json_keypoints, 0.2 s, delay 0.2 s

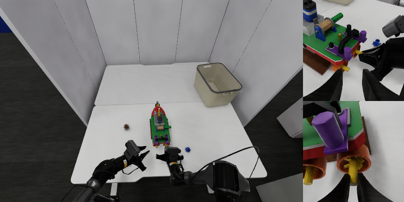R 276 -16 82, 87 13 -48, 0 -97 -25, 10. L 226 112 200, 52 -72 -46, -82 -58 -1, 26. Camera -45 70 929, 65 0 -76, -3 -100 -3
{"right": {"points": [171.9, -31.2, 139.4, 275.9, -1.2, 85.5, 276.0, -30.7, 77.9]}, "left": {"points": [164.3, 197.8, 255.2, 207.9, 98.3, 199.3, 245.0, 124.7, 199.9]}}

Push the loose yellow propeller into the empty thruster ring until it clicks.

{"right": {"points": [180.2, -31.2, 139.0, 284.0, -6.0, 83.5, 284.1, -25.4, 78.5]}, "left": {"points": [164.3, 197.8, 255.2, 207.6, 98.1, 199.3, 245.3, 124.8, 199.9]}}
